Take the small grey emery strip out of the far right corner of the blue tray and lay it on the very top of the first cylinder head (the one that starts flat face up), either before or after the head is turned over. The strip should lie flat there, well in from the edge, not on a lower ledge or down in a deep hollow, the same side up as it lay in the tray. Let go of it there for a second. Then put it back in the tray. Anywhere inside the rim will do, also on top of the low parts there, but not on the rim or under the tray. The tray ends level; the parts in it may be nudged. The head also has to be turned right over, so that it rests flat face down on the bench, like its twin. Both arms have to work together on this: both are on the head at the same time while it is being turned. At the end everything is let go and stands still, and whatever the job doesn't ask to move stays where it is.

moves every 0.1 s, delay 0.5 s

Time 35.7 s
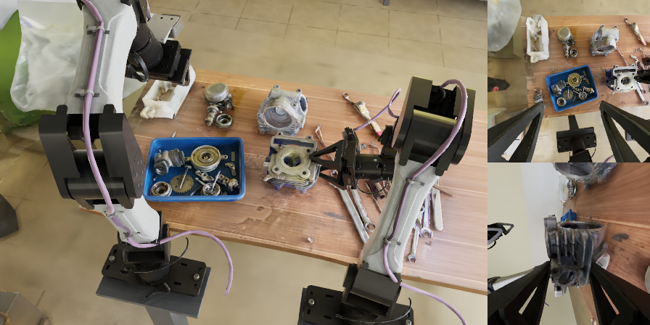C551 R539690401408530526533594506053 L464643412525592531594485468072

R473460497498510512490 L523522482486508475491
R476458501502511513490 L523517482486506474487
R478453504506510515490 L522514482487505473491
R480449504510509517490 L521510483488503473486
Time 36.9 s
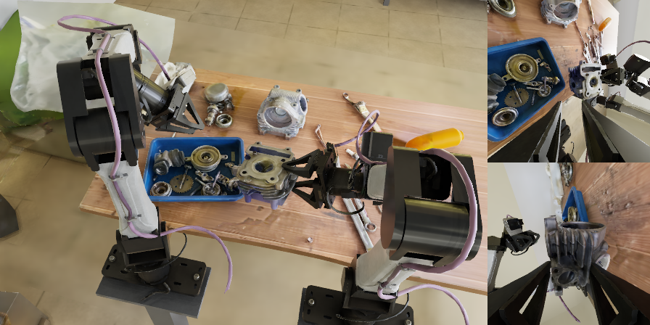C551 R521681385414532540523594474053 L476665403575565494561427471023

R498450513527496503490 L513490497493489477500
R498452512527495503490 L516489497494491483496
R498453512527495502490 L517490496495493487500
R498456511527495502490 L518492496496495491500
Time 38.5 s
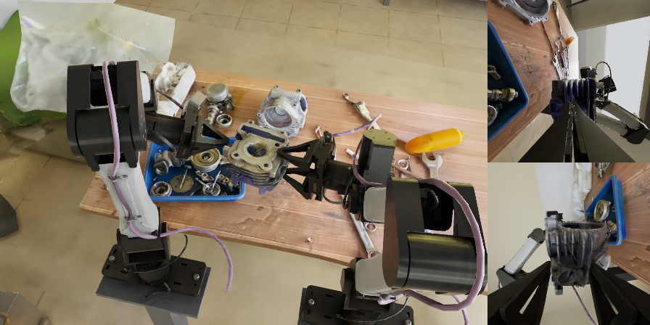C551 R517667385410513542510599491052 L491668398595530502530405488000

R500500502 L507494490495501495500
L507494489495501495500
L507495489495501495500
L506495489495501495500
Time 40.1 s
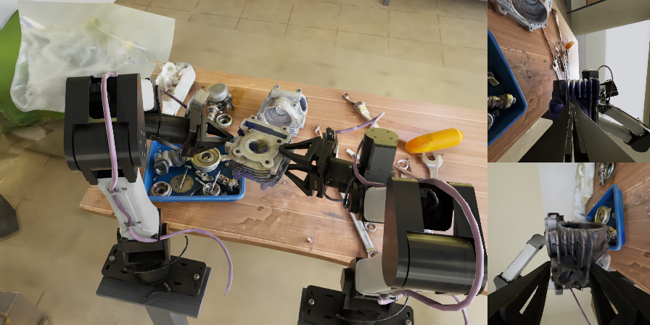C551 R518666386411513544512599494052 L493667400595530506531406487000

R499500500556492474490 L504498484493501496500
R498500499559491472490 L504499484493502496500
R498500499562490471490 L505500485493502496500
R498500499563490470490 L505501485493502496500
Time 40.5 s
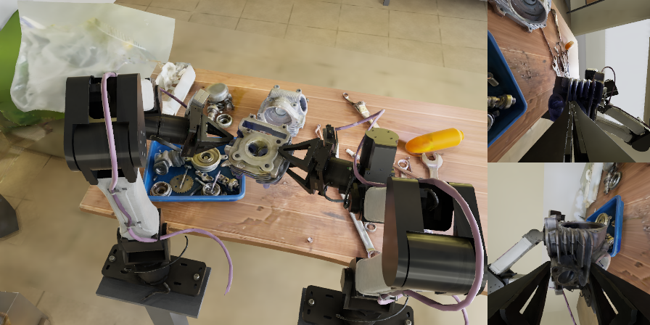C551 R519666386412513545523596518052 L493667399595530506530406486000

R497500498564489470490 L505502486493502496500
R497500498565489469490 L506502487493502496500
R497500498565489469490 L506502489494502496500
R496500497565489469490 L507502490494501496500
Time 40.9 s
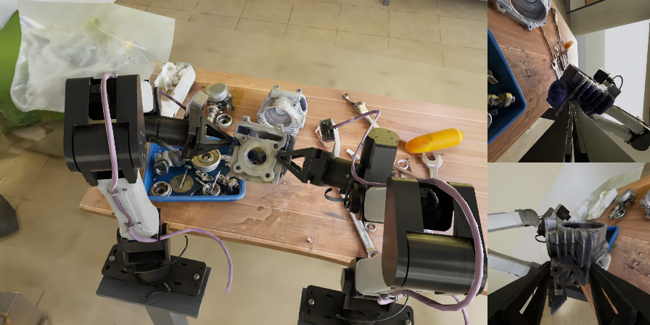C551 R519666387412512545542564564052 L492668398595529506530406486000

R496501497564489469490 L507502492494501496500
R496501497564489469490 L507501493493501495500
R496501497563489469490 L508499495494502495500
R497502497562489470490 L508499496494502495500
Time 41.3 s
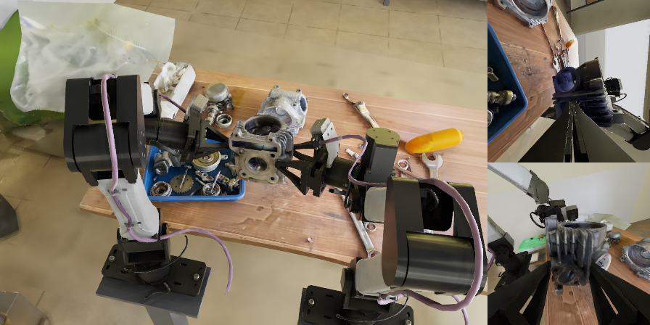C551 R519665387412512545545501589052 L492669397595530506530406487000

R497503497556490472490 L508498496494502495500
R497503496552491474490 L508497496494501495500
R497504497542492479490 L508496496494501495500
R497504497534493482490 L508495495494501494500
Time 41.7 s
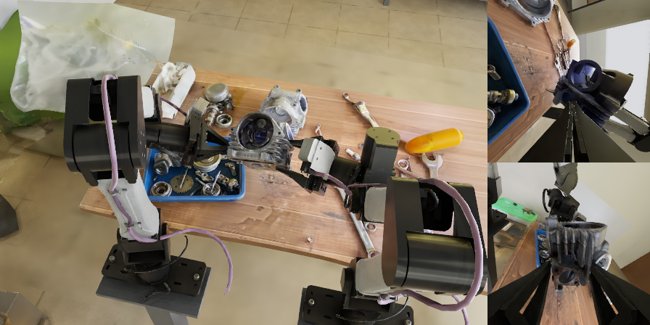C551 R519665387411512544527436572052 L492671397595530506531406487000

R497505497523495488490 L507495494494501494500
R498506497514497492490 L507495493494502494500
R498506496505498496490 L502495494494502495514
R498507497 L496495496494502495506
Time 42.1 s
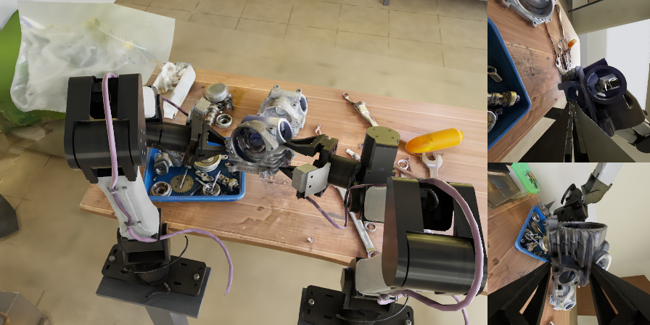C551 R519664387411513544500404527052 L493672398595531506531406487000

R499509498497500498490 L486494500494502495505
R501513500495502499490 L477491504495503496500
R506521507492508497490 L474494510498508502511
R512530513489513496490 L475497513501514508510
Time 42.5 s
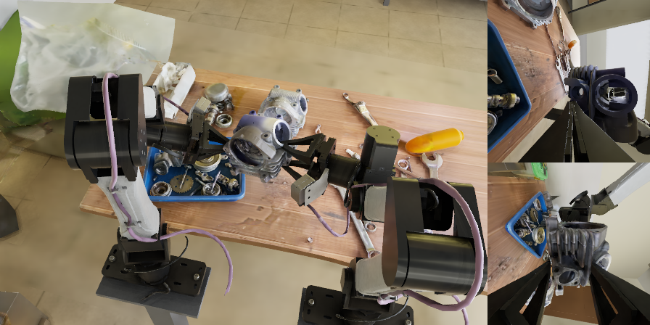C551 R518664387411512543489401505052 L493672399595531506531406487002

R517540520487519494490 L486502511503524516521
R521547523485523492490 L493506509503530522517
R525549525485526491490 L501509507503533527525
R527548525486527490490 L506511506503535530517
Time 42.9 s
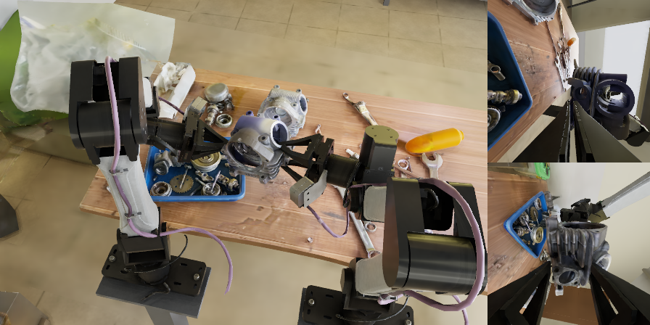C551 R518664387410513542487401501052 L488672401596528502528404492009

R526544523488525490490 L511512506504533533526
R526540522490524491490 L514512509505530534518
R522532517493519493490 L520511508507527535525
R518524514496515496490 L523510510510524534517
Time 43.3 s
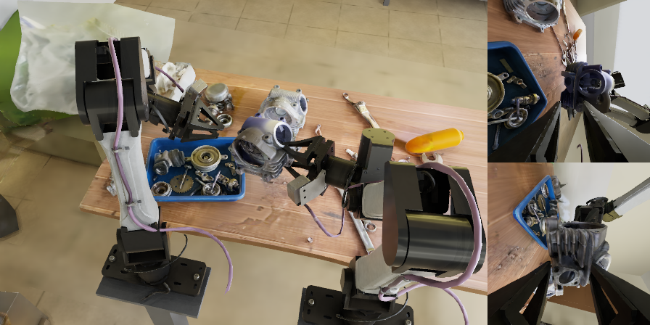C551 R523675395422525557480403515052 L488671410585549479542414471042

R512516509499510498490 L520512507509518530518
R507511506502507500490 L516515506508513526509
R506509503502505501490 L504521503504506520506
R506511500500505501490 L498526502502502515500
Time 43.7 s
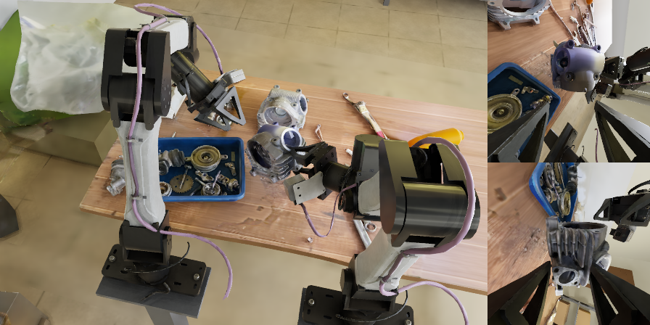C551 R528687400435539566475408530052 L498671414560571464549431447071

R506510497499505500490 L493526502501499510500
R506510496497505500490 L494527502501498507500
R506510494497505500490 L495520504501499505500
R506509494496505501490 L496512506502499504500
